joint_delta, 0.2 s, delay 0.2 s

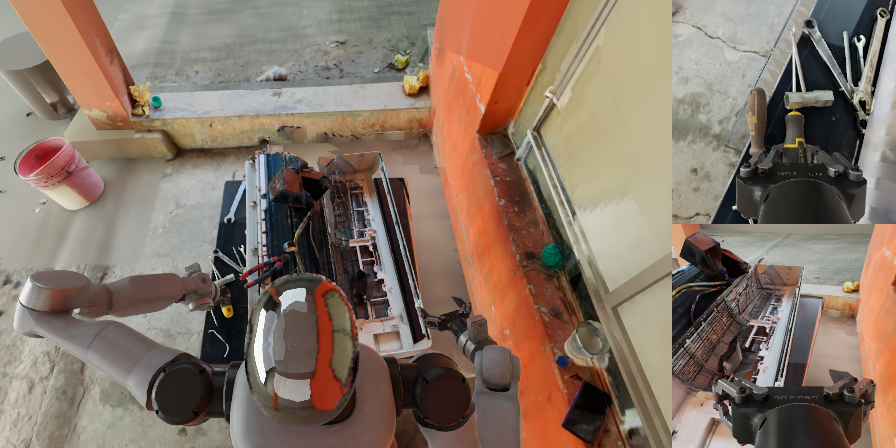R joints -122 72 71 135 21 -31 -37, 299 -340 216, 79 22 -58, 27 -96 0, 102. L joints 151 26 -63 -106 -144 -1 -30, 402 336 25, 29 -2 -96, 39 -91 14, 31. Camera -142 -33 1331, 54 -2 -84, -3 -100 0

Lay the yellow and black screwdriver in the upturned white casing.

L500498497496485485492469
